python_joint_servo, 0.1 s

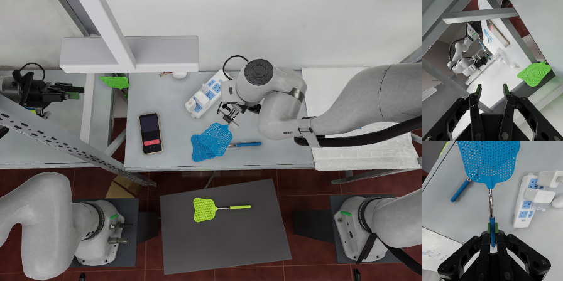R joints 12 18 37 -125 -27 141 -71, 394 -55 401, 14 -1 -99, 63 78 8, 12. L joints -83 -52 118 -126 -23 104 -96, 426 513 451, -1 -99 -16, 66 11 -74, 59. Camera 19 66 1364, 25 0 -97, -2 -100 0
right.servo_j([0.214, 0.306, 0.638, -2.184, -0.474, 2.465, -1.234])
right.gripper.move(0.012)
left.servo_j([-1.456, -0.900, 2.054, -2.203, -0.393, 1.818, -1.678])
left.gripper.move(0.059)

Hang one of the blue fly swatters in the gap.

right.servo_j([0.341, 0.323, 0.581, -2.144, -0.534, 2.478, -0.853])
right.gripper.move(0.000)
left.servo_j([-1.441, -0.894, 2.082, -2.237, -0.433, 1.789, -1.757])
left.gripper.move(0.058)
